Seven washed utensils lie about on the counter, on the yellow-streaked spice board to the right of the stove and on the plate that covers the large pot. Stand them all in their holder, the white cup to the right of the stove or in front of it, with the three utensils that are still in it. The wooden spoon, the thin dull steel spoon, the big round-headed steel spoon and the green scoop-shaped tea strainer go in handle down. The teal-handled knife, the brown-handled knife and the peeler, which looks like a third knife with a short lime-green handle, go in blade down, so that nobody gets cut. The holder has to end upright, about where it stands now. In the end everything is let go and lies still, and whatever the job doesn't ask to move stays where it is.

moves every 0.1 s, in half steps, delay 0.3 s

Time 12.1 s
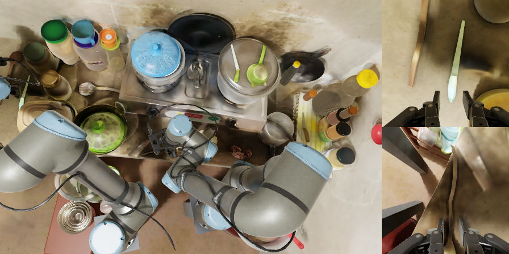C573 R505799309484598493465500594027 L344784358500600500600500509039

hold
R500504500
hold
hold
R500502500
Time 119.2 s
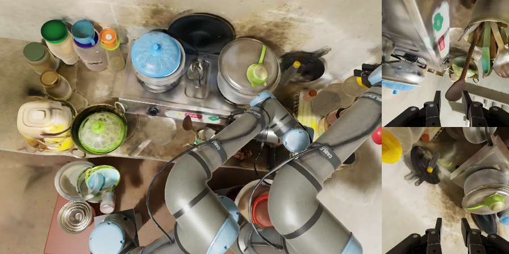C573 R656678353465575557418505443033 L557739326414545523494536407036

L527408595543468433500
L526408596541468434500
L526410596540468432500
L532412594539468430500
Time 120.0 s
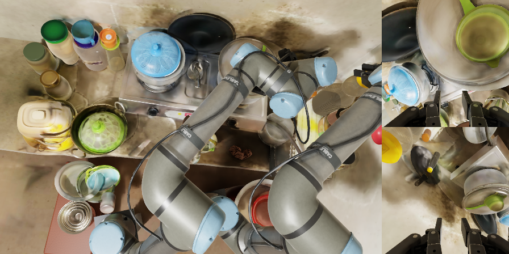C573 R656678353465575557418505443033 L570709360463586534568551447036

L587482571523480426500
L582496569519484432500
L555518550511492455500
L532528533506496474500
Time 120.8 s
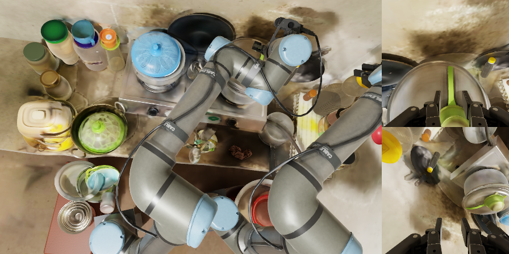C573 R656678353465575557418505443033 L594707381516584552595501469036

hold
hold
L500508500
L500514500
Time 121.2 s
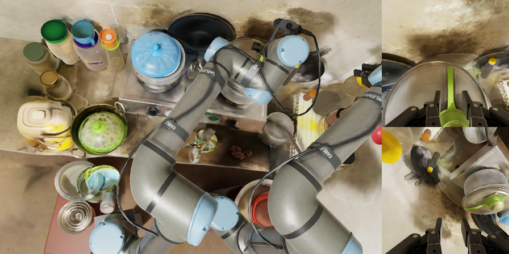C573 R656678353465575557418505443033 L594708381516584552595501470036

L502528499500498500500
L504536500
L506540499
L506538499500498500500
L504534500
L504532503
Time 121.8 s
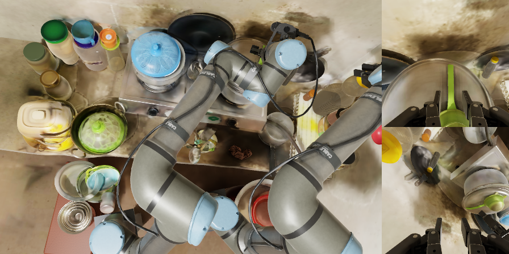C573 R656678353465575557418505443033 L594714381516584552596501471036

L502526503
L502522503
L501516502
L501512502
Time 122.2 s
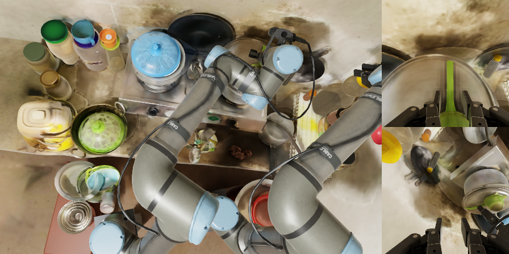C573 R656678353465575557418505443033 L595720382515584552596501472036

L500506500
hold
hold
hold
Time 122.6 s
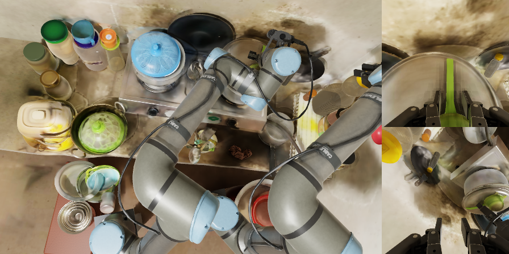C573 R656678353465575557418505443033 L595722382515584552596501472036

hold
hold
L500500500
L500502500
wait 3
L500502500
hold
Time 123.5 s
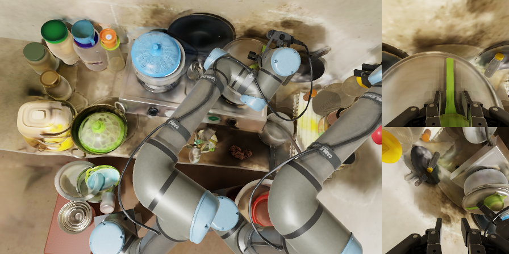C573 R656678353465575557418505443033 L595723382515584552596501471036

hold
L500502500
hold
L500502500
L500502500
L500502500
hold
L501500502
L500500500500500500465
L500498500500500500465
L500500500500500500466
L500498500502500499483
L500498500502500499485
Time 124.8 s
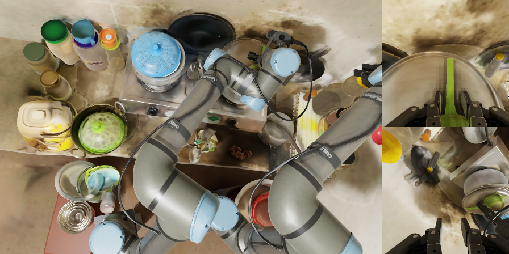C573 R656678353465575557418505443033 L595723382515584552596501471018

L500498500500500500485
L500498500500500500485
hold
L500504500
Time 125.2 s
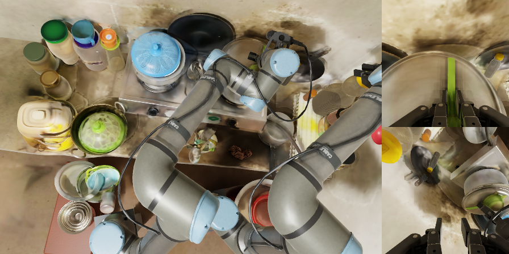C573 R656678353465575557418505443033 L595723382515584552596501471016

hold
hold
L500496500
L500492500
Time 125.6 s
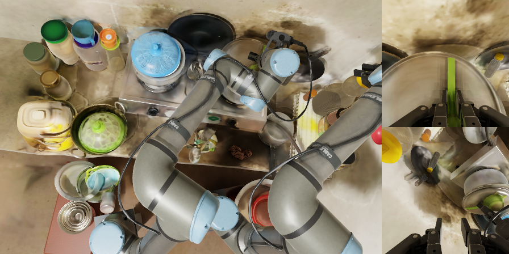C573 R656678353465575557418505443033 L595723382515584553596500471016

L500482500
L500472500
L501458493498502501490
L499450487
L498444455491510509490
L497446429487518518490
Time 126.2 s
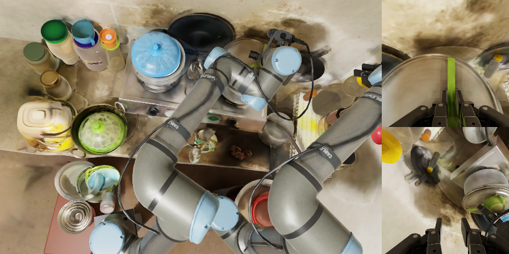C573 R656678353465575557418505443033 L595719382515584552596501471016

L493460388476534531490
L485476366471542539490
L477486351467552543490
L473486353468556545490
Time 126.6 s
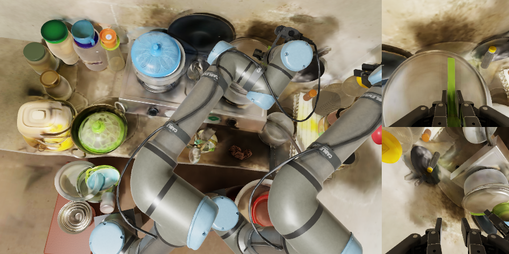C573 R656678353465575557418505443033 L594710370511589544592508461016

L454492363467560548490
L436498373465560549490
L413528397464550547490
L404554414464540547490
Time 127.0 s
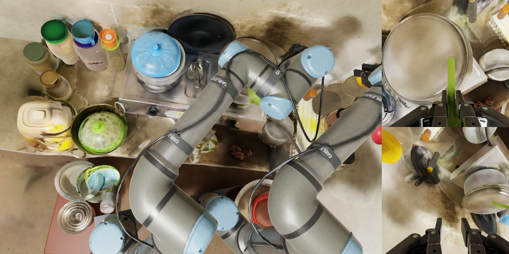C573 R656678353465575557418505443033 L587709341492598520564520426016

L401586436467528543490
L404598446468524541490
L406608454468518536490
L408608457468516536490
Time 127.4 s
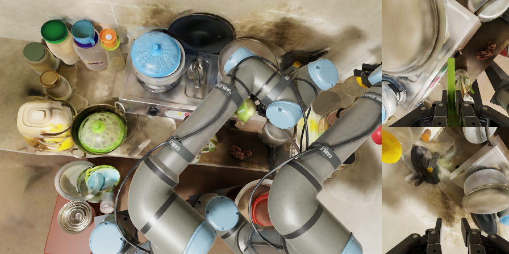C573 R656678353465575557418505443033 L569719326467594503538516409016

L414600461469512531490
L422594463472510527490
L441570471479508521490
L455552477484506516490
